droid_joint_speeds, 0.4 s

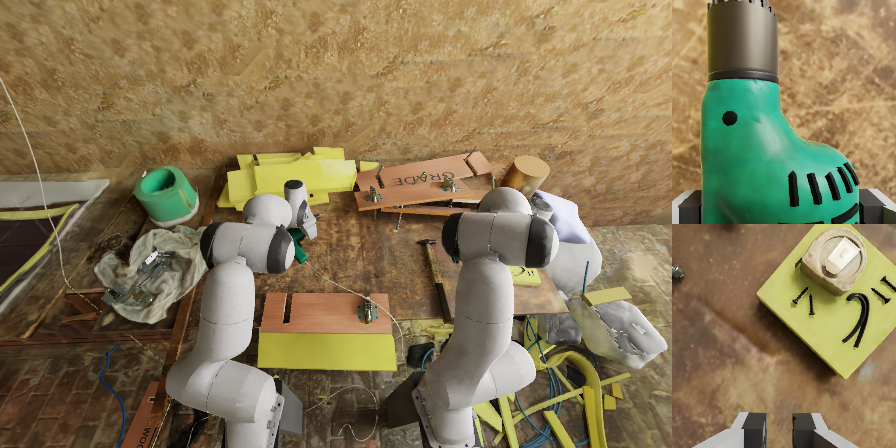R joints 12 32 -49 -122 36 138 41, 454 -643 140, 0 0 -100, -83 -55 0, 14. L joints -17 41 5 -99 -5 140 91, 652 168 81, 0 0 -100, -81 -58 0, 70. Camera -117 35 1091, 62 -2 -79, -4 -100 -1

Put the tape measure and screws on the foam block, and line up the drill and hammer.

[0.00, 0.00, 0.00, 0.00, 0.00, 0.00, 0.00, 0.80, 0.03, 0.11, 0.00, 0.04, -0.02, 0.07, 0.05, 0.63]
